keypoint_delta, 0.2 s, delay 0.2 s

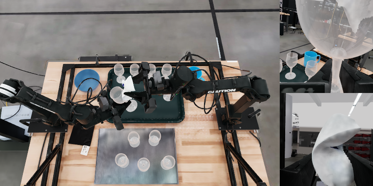R -55 585 292, -95 -26 -14, -14 -4 99, 40. L -59 733 299, 89 2 46, 45 -22 -87, 8. Camera 1047, -1 91 42, 100 1 0

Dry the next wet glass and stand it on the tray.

R495498501499498504501499495 L504506492489492522494490507
